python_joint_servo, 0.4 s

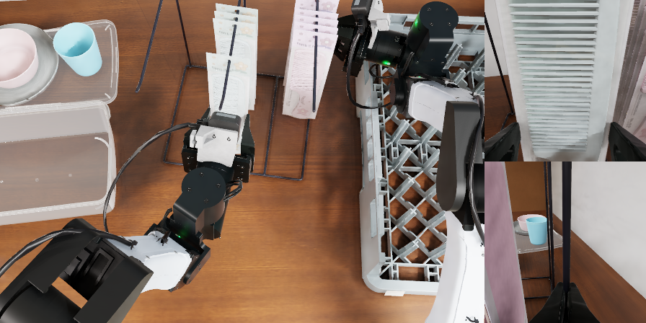R joints -4 136 85 50 -73 -3, 543 -125 172, 35 93 0, 93 -35 3, 4. L joints -38 105 33 65 -25 -2, 393 27 154, 96 -23 -13, -23 -97 1, 60. Camera 32 25 892, 36 -2 -93, -5 -100 0
right.servo_j([-0.069, 2.368, 1.479, 0.868, -1.277, -0.054])
right.gripper.move(0.004)
left.servo_j([-0.667, 1.828, 0.578, 1.130, -0.433, -0.043])
left.gripper.move(0.060)

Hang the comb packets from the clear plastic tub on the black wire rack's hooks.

right.gripper.move(0.000)
left.servo_j([-0.619, 2.000, 0.699, 1.252, -0.381, 0.002])
left.gripper.move(0.019)
